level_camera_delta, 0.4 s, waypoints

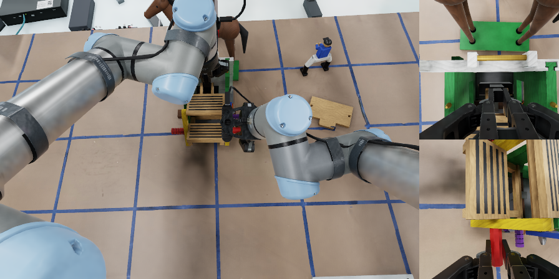R 51 709 341, -24 91 34, 2 -35 94, 18. L -44 636 477, 1 97 26, 100 0 -2, 15. Camera 791, -5 91 40, 100 5 0

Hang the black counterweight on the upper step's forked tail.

R500500500500500500482 L500505500500500500485
